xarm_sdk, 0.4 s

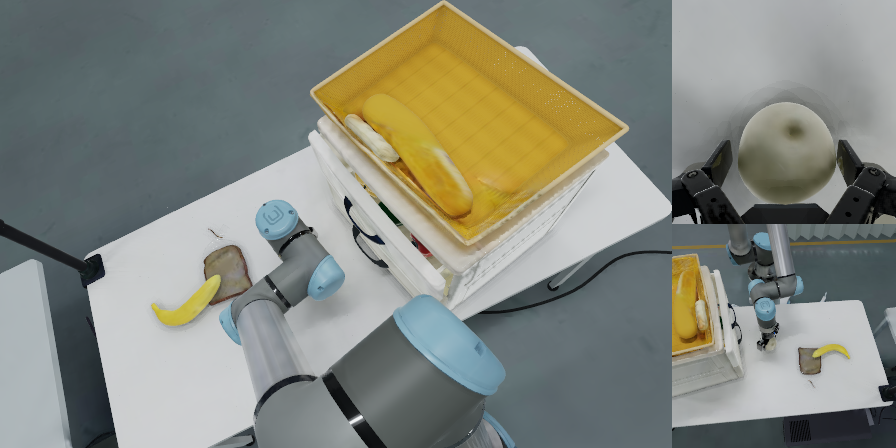R 467 241 37, 0 0 -100, 98 -19 0, 88. Camera 151 -1 1053, 39 16 -91, 7 -99 -15
arm.set_servo_cartesian([467.3, 241.5, 37.2, 179.9, 0.1, 78.8])
arm.set_gripper_position(846)

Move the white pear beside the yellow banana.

arm.set_servo_cartesian([467.1, 241.7, 31.4, 179.9, 0.1, 78.8])
arm.set_gripper_position(444)
